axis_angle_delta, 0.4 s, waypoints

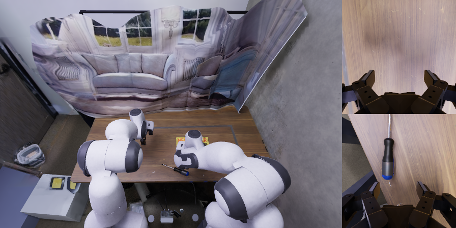R 372 -101 122, -2 1 -100, 94 -34 -3, 65. L 567 207 125, 9 -5 -99, -100 0 -9, 85. Camera -112 29 1153, 67 -1 -74, -2 -100 0

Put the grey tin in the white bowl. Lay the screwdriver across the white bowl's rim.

right position: -2.2 3.1 -0.4; rotation: -0.36 -0.75 -0.56 1.6
left position: -0.3 9.3 -0.2; rotation: 0.02 0.27 0.96 14.9
